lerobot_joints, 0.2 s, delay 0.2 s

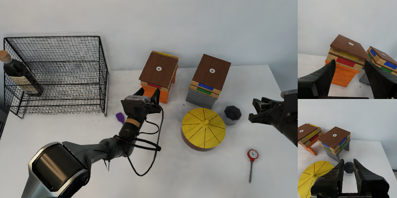R joints -28 58 -39 55 34 -70, 312 -338 247, 84 9 -53, 11 -99 1, 21. L joints -43 116 -51 -20 -60 -17, 424 -8 155, 90 -43 -6, -37 -84 40, 60. Camera 25 15 792, 50 -3 -87, -5 -100 0
{"right_j1.pos": -27.8, "right_j2.pos": 58.1, "right_j3.pos": -39.2, "right_j4.pos": 55.4, "right_j5.pos": 33.9, "right_j6.pos": -69.8, "right_grip.pos": 21, "left_j1.pos": -43.2, "left_j2.pos": 115.6, "left_j3.pos": -51.4, "left_j4.pos": -19.8, "left_j5.pos": -60.2, "left_j6.pos": -17.2, "left_grip.pos": 60}

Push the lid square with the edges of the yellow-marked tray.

{"right_j1.pos": -27.8, "right_j2.pos": 58.1, "right_j3.pos": -39.2, "right_j4.pos": 55.4, "right_j5.pos": 33.9, "right_j6.pos": -69.8, "right_grip.pos": 21, "left_j1.pos": -44.9, "left_j2.pos": 118.8, "left_j3.pos": -56.3, "left_j4.pos": -25.1, "left_j5.pos": -63.0, "left_j6.pos": 10.2, "left_grip.pos": 61}
